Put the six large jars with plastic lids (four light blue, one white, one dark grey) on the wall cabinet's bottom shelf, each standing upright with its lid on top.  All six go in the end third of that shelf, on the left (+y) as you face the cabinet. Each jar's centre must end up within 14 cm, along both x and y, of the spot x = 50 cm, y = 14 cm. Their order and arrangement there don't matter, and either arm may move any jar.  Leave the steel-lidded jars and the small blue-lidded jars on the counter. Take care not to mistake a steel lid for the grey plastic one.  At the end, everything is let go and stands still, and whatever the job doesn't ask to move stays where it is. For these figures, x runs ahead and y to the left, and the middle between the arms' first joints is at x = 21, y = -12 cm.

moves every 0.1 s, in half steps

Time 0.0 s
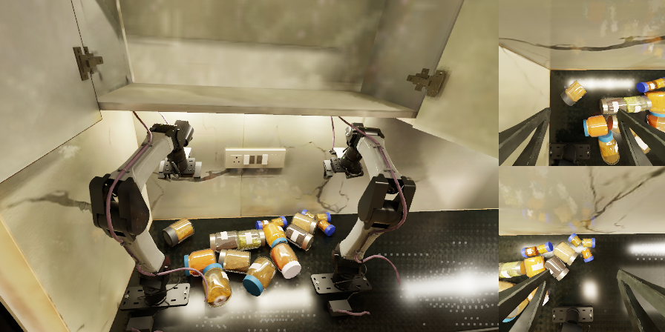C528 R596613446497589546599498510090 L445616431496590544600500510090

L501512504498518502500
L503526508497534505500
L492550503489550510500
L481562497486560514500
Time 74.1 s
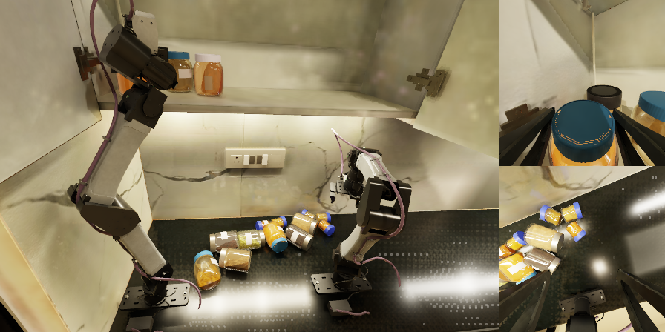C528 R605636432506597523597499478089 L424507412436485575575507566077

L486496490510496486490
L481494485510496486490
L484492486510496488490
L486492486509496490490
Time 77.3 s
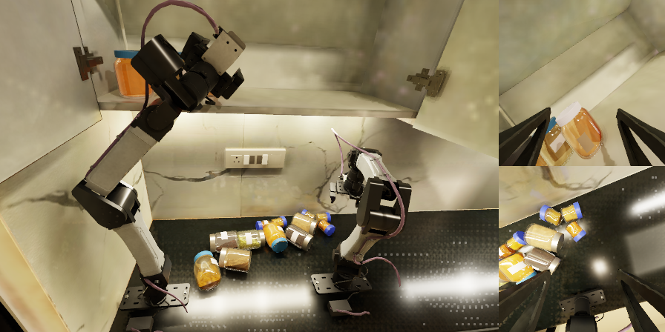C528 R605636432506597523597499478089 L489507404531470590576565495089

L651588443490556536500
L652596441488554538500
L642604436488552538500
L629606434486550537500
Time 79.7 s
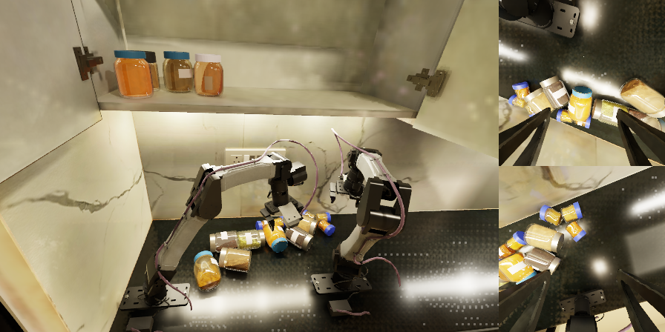C528 R605636432506597523597499478089 L540648405518598492409513461089

L517622564488528502500
L527614556493522495500
L532582535496516488500
L532562521500512486500
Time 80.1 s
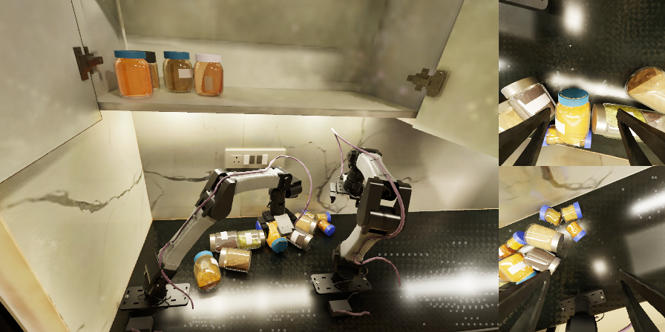C528 R605636432506597523597499478089 L537665411508598483405502468089

L531526515504506485500
L531500517506504485500
L533490519507502483500
L532490519507502483500
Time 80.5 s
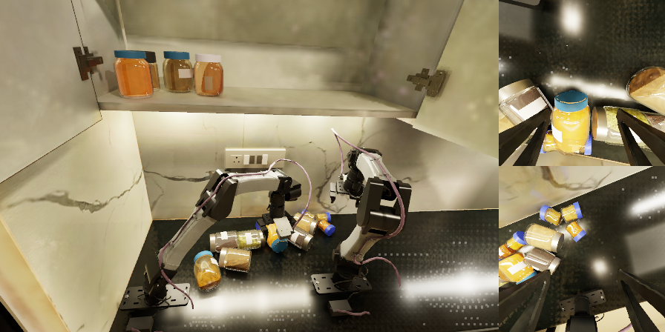C528 R605636432506597523597499478089 L537667410508598482405502469089

L532490519508502485500
L532490519508502485500
L532490519506502485500
L530490521508502485500
L530492519506502485500
L527496518506502485500
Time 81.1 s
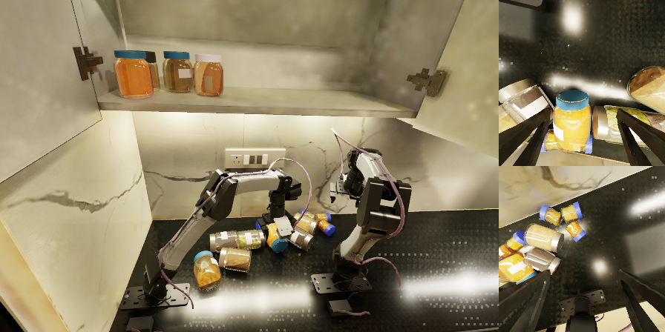C528 R605636432506597523597499478089 L537667410508598483405502469089

L527496518506502485500
L529496518506502485500
L529496516506502485500
L529496516506502485500
L529496518506502485500
L527496518506502485500
L529496518506502485500
L529496516506502485500
L529496516506502485500
L545504527511506480494
L561512539516508475494
L563534540517510477500
L561554541517510479500
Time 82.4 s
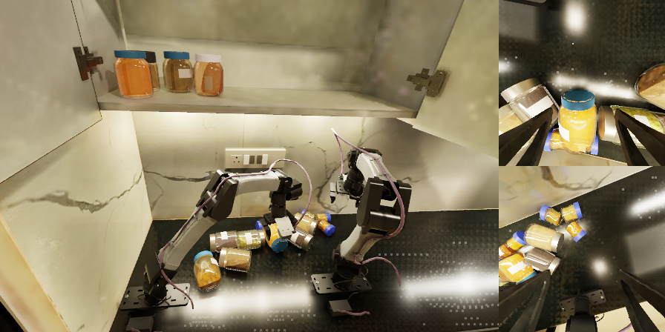C528 R605636432506597523597499478089 L540669412511598485405507471084

L550568534514508484500
L541572526510506486500
L536566522508504489500
L538558522510504486500
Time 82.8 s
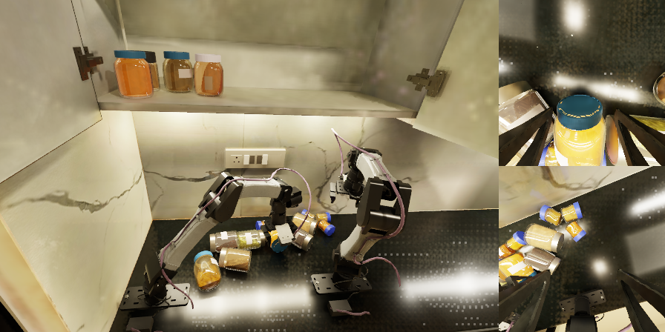C528 R605636432506597523597499478089 L541678413511598485404506472084

L538548522510504486500
L536542522510504486500
L534538521508504487500
L530540519506504489500
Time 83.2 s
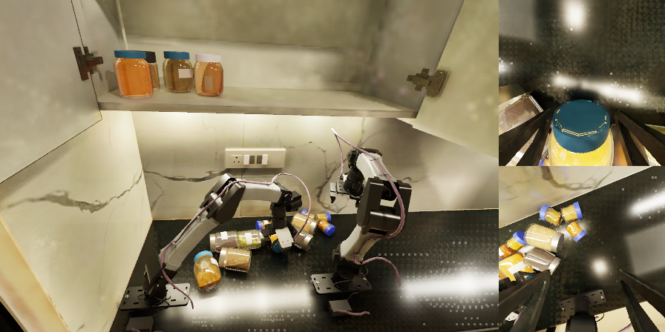C528 R605636432506597523597499478089 L542683413511598485404507472084

L525528516507502491500
L523518517507502491500
L518506513505500491460
L514498512503500493460
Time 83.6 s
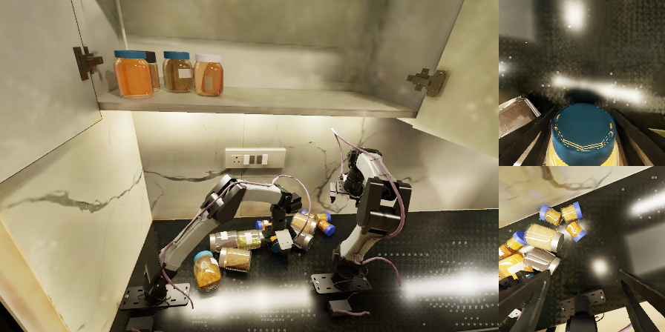C528 R605636432506597523597499478089 L542685413511598485404507472076

L514498510503500493460
L514498510503500493460
L514498512503500493460
L514498512503500493490
L514498512503500493490
L514498512503500493490
L514498512505500493490
L516498510505500493490
L516498510503500493490
L514498512503500493490
L514498512503500493490
L516498510505500493490
L516498510505500493490
L517474507507500491490
L521448507509498490490
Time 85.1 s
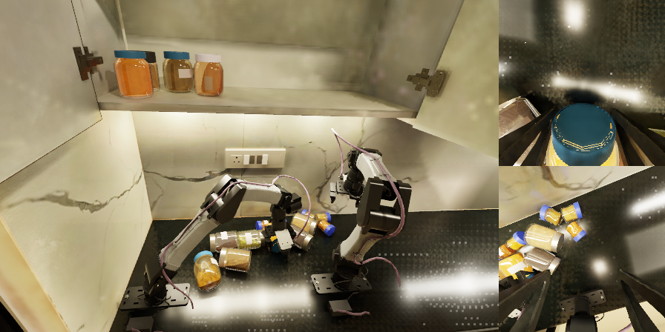C528 R605636432506597523597499478089 L542685413511598485404506472076

L523434502508498489490
L526420500510498488490
L530412497512498486490
L530402495512498484490
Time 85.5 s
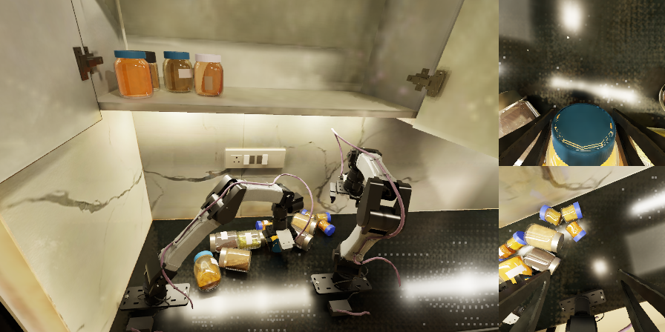C528 R605636432506597523597499478089 L542682410508598483404503472076

L537380490515494479490
L542358487516490475490
L557318478522486462490
L565290473527484453490
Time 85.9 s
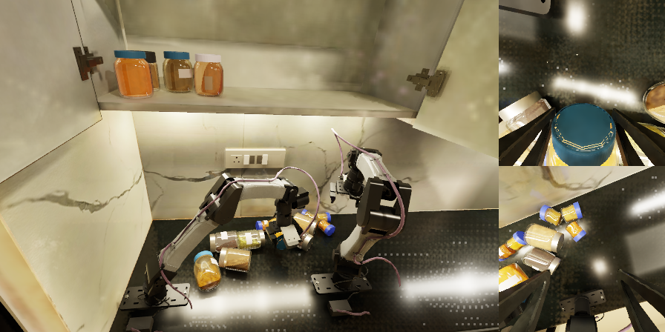C528 R605636432506597523597499478089 L545670405512598486405507469076

L574266470531480440490
L581256475533478430490
L572256472530476424490
L562258472528474422490
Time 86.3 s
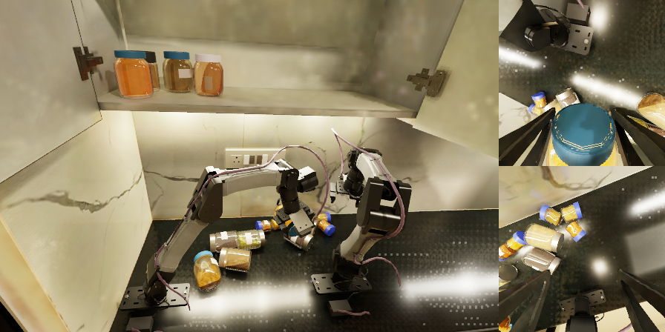C528 R605636432506597523597499478089 L552642397533594497412530464076

L554256471528472421490
L547250468527472417490
L537242468524470413490
L529232467523470407490
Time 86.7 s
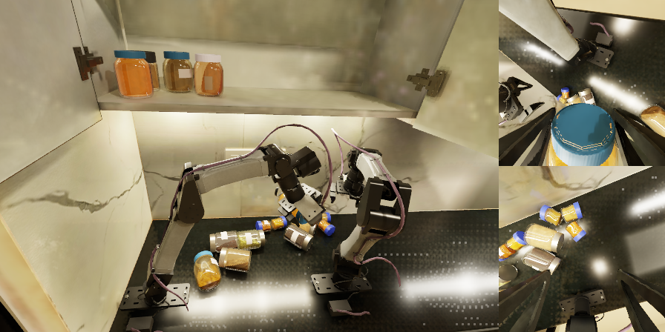C528 R605636432506597523597499478089 L555617387554584508425552459076

L517222469522468401490
L507212468522468397490
L493208469519468394490
L481206471514468390490
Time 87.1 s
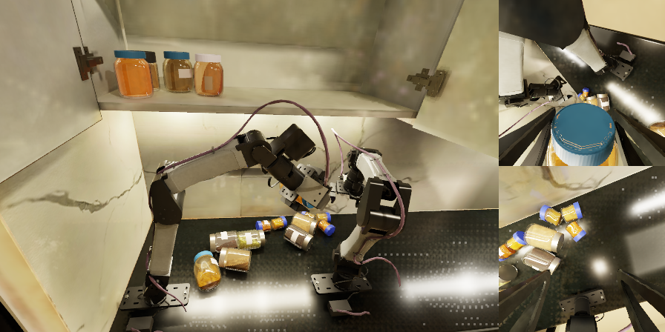C528 R605636432506597523597499478089 L555591378574565519448573456076

L466204475512466387490
L452200479508466385490
L435202484505464384490
L417202487501464382490
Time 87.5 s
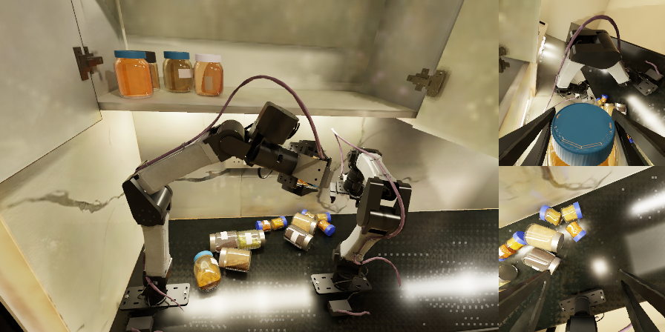C528 R605636432506597523597499478089 L550566370588538529477587456076

L398208496497464383490
L379208504493464382490
L359216517489462382490
L344226525487462385490
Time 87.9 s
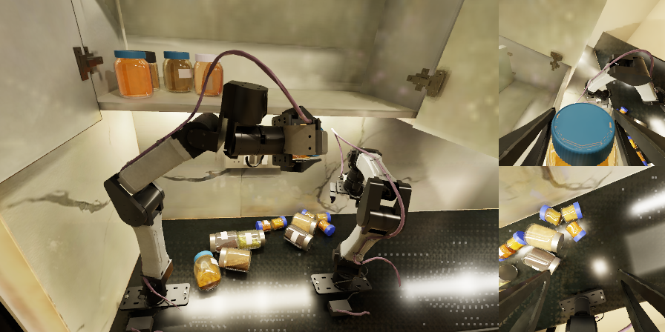C528 R605636432506597523597499478089 L541540364592507539511589457076

L326242541482462389490
L314258553478462392490
L303278569475462397490
L294300578474462401490
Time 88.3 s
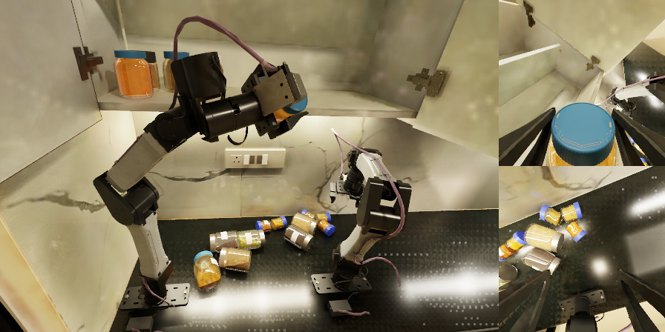C528 R605636432506597523597499478089 L526516367583480552546578458076

L286324592473460407490
L281346599473460411490
L280372603474458417490
L282394605475458421490
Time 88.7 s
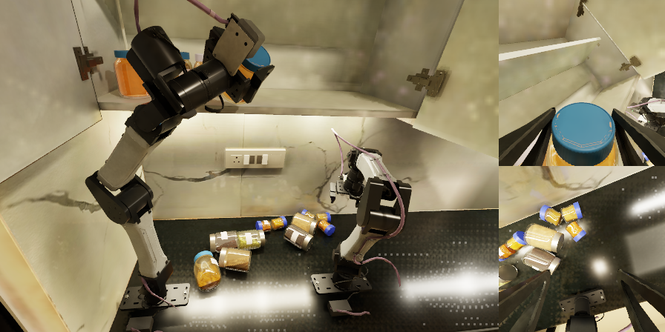C528 R605636432506597523597499478089 L504500378564464568573558463076

L286418602476454425490
L295438594478452429490
L299454582482452430490
L301468575484448430490
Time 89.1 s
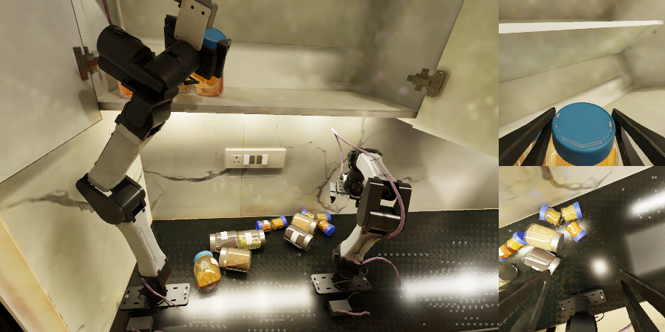C528 R605636432506597523597499478089 L479493393533460585592534480076

L317480560491446433490
L330490550496444436490
L374500537500450447490
L411504529503454459490
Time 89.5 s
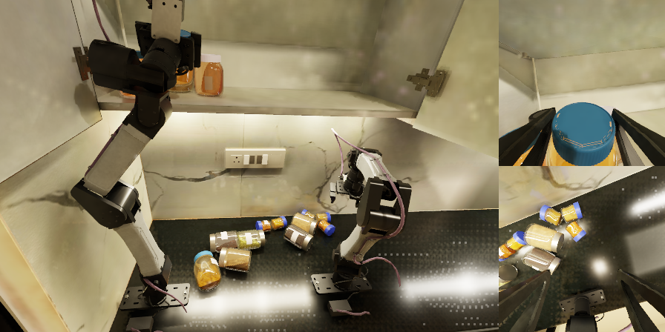C528 R605636432506597523597499478089 L457494403495462592599510509076

L438504516507464466490
L447502511510470472490
L464502506509480480490
L468500503507486483490
